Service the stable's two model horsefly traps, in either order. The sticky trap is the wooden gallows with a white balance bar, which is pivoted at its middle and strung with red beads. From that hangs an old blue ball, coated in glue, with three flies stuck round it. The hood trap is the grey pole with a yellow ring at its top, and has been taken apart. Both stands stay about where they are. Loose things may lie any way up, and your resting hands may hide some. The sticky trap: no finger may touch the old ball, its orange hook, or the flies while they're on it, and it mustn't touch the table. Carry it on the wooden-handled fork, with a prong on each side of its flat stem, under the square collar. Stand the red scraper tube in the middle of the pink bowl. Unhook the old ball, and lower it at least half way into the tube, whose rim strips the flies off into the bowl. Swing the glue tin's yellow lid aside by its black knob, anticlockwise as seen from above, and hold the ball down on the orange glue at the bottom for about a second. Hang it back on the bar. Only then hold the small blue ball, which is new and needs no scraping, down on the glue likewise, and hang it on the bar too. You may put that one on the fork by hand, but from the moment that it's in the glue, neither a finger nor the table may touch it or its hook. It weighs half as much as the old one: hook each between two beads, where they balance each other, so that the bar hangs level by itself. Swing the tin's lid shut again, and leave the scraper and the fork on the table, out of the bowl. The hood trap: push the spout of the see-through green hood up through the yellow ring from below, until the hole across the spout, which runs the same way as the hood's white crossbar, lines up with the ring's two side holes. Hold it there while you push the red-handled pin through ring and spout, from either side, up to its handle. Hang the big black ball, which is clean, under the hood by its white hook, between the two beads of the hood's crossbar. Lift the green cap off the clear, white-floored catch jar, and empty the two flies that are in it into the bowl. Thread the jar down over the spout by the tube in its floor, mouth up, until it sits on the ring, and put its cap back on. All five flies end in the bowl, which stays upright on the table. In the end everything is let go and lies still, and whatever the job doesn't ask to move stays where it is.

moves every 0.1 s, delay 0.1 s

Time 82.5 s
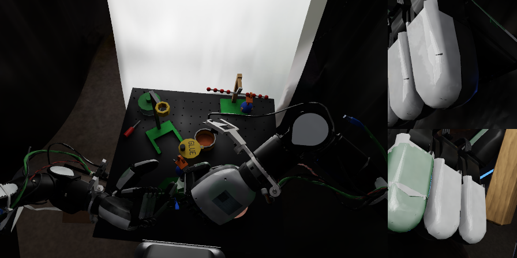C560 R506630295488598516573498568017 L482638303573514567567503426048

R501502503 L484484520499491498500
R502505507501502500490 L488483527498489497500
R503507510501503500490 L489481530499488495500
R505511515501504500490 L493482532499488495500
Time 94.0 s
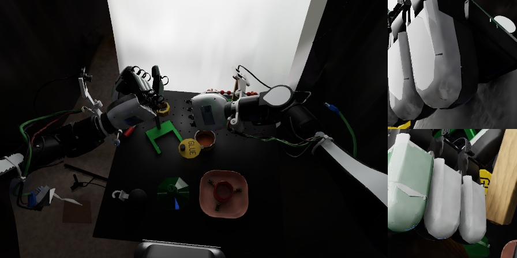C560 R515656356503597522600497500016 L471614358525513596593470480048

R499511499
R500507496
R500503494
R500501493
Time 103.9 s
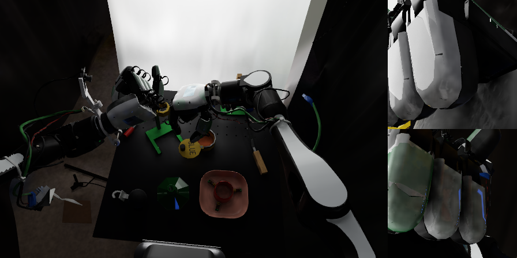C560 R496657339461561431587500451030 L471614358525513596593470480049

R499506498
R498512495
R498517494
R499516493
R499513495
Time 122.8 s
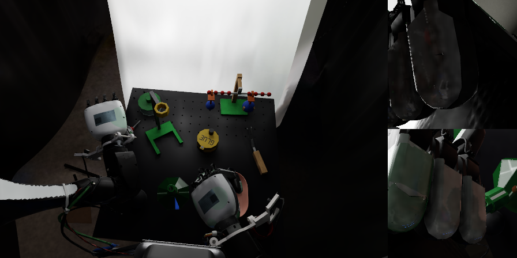C560 R519655301494590544558539428063 L449657351522571567463443573045

R471497508510488489494 L496514495492489486500
R470498507509488489494 L497513495493489486500
R469498506510487489500 L496514495493488486500
R470499506510488489500 L496514495493488487500
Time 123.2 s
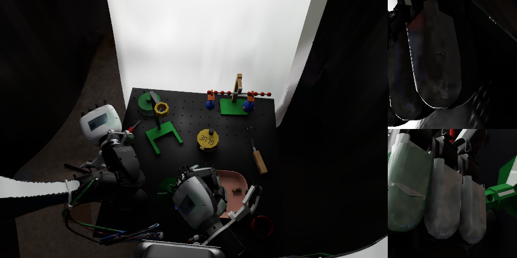C560 R509653305501583556575536445059 L448663348527574562441462571044

R471500505510488488500 L496514495492489487500
R472501504510488488500 L495514495492489486495
R472502502510489488500 L494514495493488486495
R475504500510489488495 L493513495493487487500
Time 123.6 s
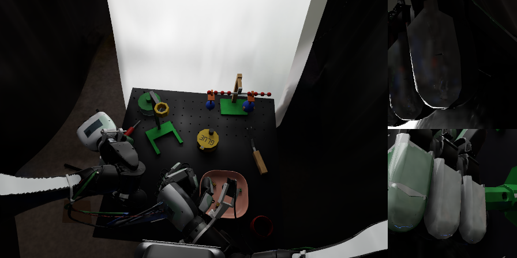C560 R499652308507570571590526465058 L446671345532575557422487562041

R475506498510488488495 L491513495493487487500
R479509494510489487495 L494506499497493492500
R484511490508490488500 L496501502500498498500
R489510491504493493500 L498498502
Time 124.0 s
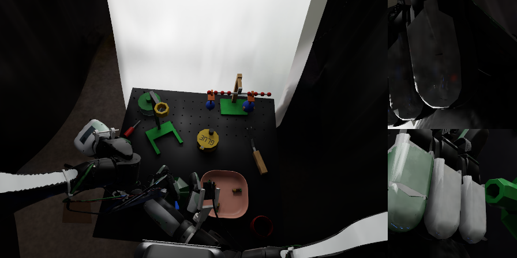C560 R492652307507558581597515481054 L444675343535575556415500553040

R493507491502495495500
R496505491502496495500
R496505491502496496500
R496505491502496496500
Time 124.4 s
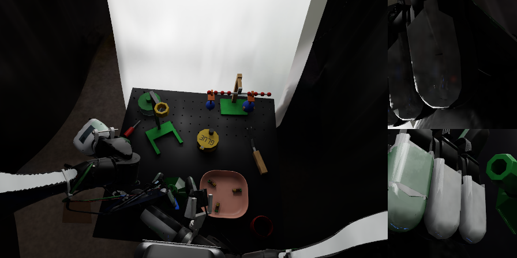C560 R489655305506554584599508488053 L444675343535575556415500553040

R496504492502496496500
R497504492502497497500
R497504492502497497500
R497504494501498498500
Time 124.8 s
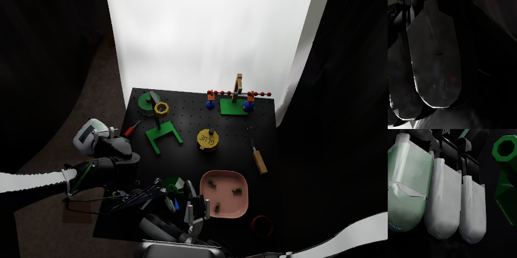C560 R488656302505550586600503493053 L444675343534575556415499553040

R498502497
R499501498
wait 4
R499506501 L504503506
R499513502 L509506512
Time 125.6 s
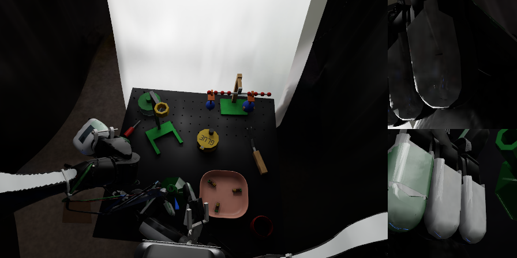C560 R488657301504550587600502494053 L444675344534575557415499552040

R500517502 L511508514
R501517502 L513509511
R500514502 L511508509
R500511502 L509506507
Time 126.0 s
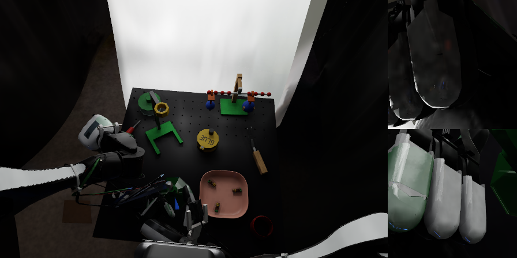C560 R488662301504550586600502494053 L446677349534574557415499552040

R499507501 L507504504
R500506501 L506504504
R500506502 L506504505
R500508502 L506504506
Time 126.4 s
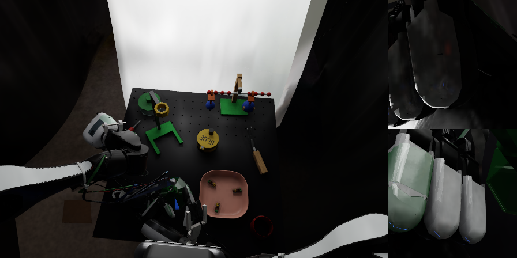C560 R487665302504550586600502494053 L448678351534574557415499552040

R500508502 L506505505
R500506501 L505505503
R500503500500501500460 L504503501499501500461
R500500500500501501460 L504502499499501500461
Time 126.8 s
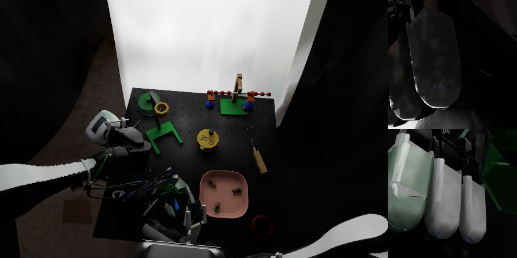C560 R487667302504550586600502494047 L449678353534574558415499552033

R500500500500500501463 L502502499499500500477
R500500500500500500478 L501502499499500500490
R501501500500500500478 L501502499499500500490
R500500500500500500478 L501502499499500500490
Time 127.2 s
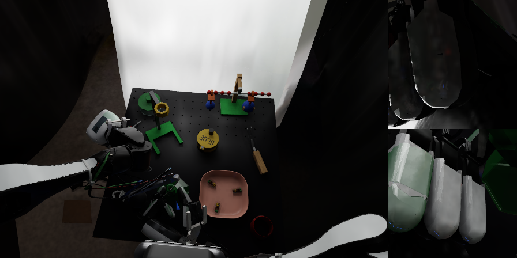C560 R487667302504550587600503494026 L449678353534574557415499552013

hold
hold
L501501499
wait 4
R499491504499499499490 L501488497499501498490
R499483507498499498490 L501476495498502497490
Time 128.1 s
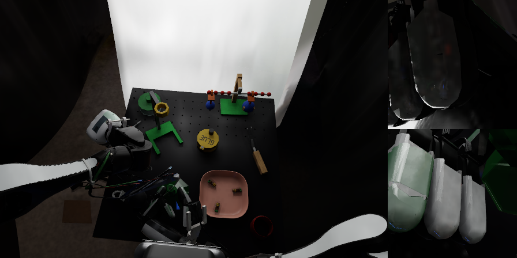C560 R487667302504550586600502494026 L450678353535575556415500553013

R495479515496497495490 L502465493496504494490
R493477524496496493490 L501458494496506491490
R495479523498497495490 L497465496498503492490
R496481525498497494490 L495465495498503491490
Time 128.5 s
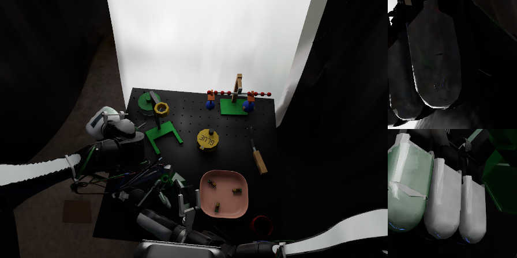C560 R485663307505558581600495498026 L454669348546577545420513559013

R494485527496496492490 L499464491495505489490
R494486525497496494490 L499467494497504490490
R496484526499496496490 L498465496498504491490
R497486526497495495490 L500464491495505490490
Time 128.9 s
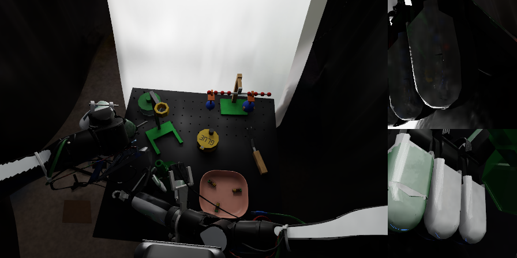C560 R482660314506564577599486504026 L456659343559574533428528563013

R498487523498496496490 L500468494497503490490
R499487524498495499490 L499468495497503490490
R500489526497492499490 L500466490494505489490
R502490523499493499490 L500470494496503491490
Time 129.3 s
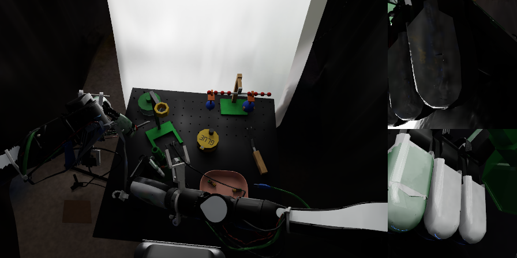C560 R479657322501570572597482516026 L460646336573567516442547566013

R503491526501494502490 L499469496497502491490
R502494526500492504490 L501469491494504490490
R503497523498494504490 L501472494495502490490
R503496524500493505490 L496484501499499495490
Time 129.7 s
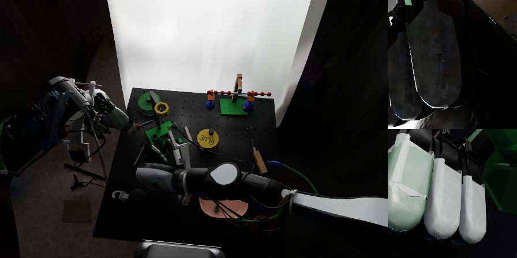C560 R480654330493570571596485524026 L463637332581559506453558567013

R502495523501492507490 L494494503
R500497520501493507490 L494499503
R501500513500496503490 L495499502
R500500509500497503490 L495499502
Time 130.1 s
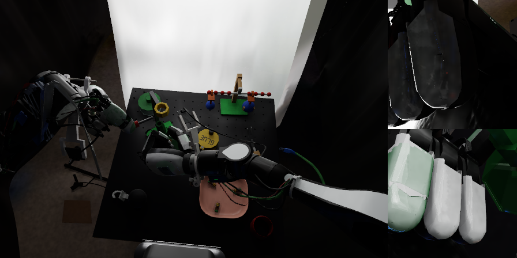C560 R481653338481568571594493532026 L462634332583556505455560566013

R499496508501496504490 L496499502
R498496507501496504490 L497500501
R499497508501496503490 L498500501
R501497509501497503490
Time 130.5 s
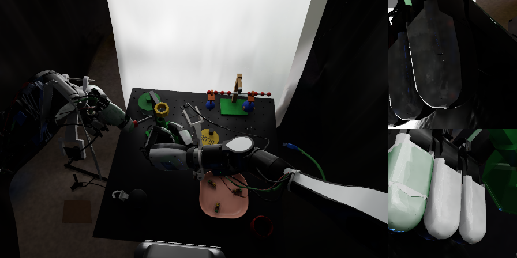C560 R481652340474567570593497537026 L462634332583556506455560566013

R500497509501497504490
R499497507501497504490
R499499504
hold
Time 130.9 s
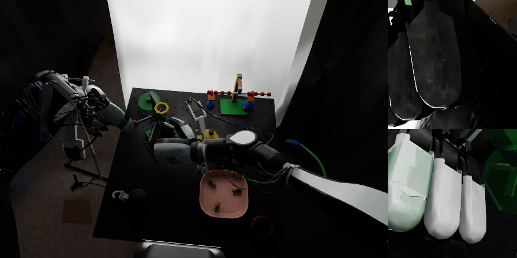C560 R482651343469565570592500540026 L462634333582556506454560566013

hold
R499498500
hold
hold
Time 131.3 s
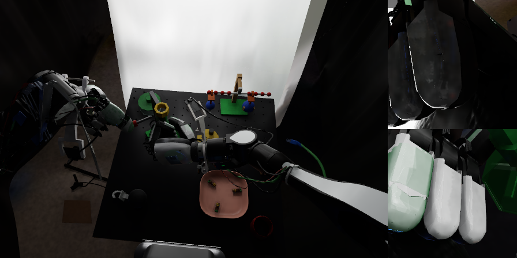C560 R481652343468565569591501541026 L462634333582556506454560566013

hold
R500498500501500502490
R500497500501501504490
R502496499
R503494500
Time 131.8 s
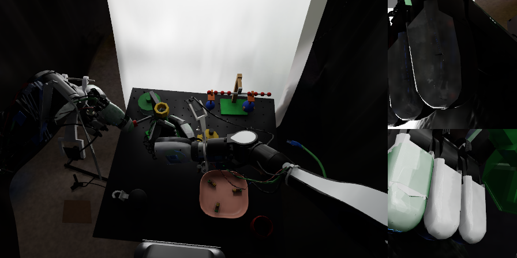C560 R481650344467563570591503540026 L462634333582556506454560566013

R503491501
R502489502
R503487502
R503485502
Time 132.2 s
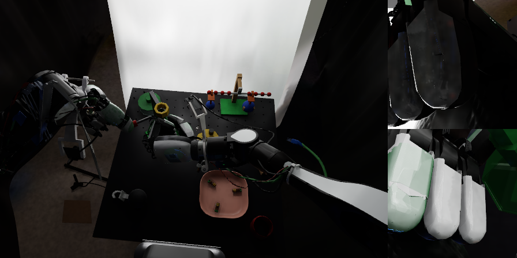C560 R481648343467564570591503541026 L462634333582556506454560566013

R502484501
R502484502
R502484501
R502484502
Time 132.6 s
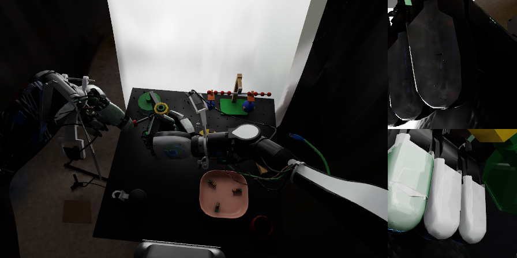C560 R481643343467564570591503541026 L462634333582556506454560566013

R502489502
R502494502
R502498501
R502498501
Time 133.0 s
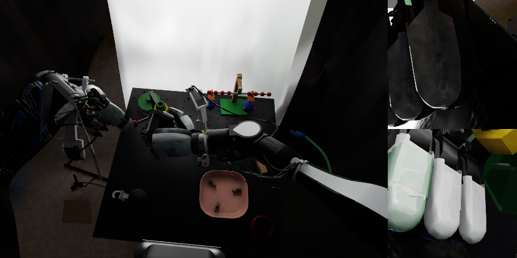C560 R481640343466563570591504541026 L462634333582556506454560566013

R502498501
R502498501
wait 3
R500499501500502499490 L503500503
R500499500500503499490 L505499505500502499490
L505499505
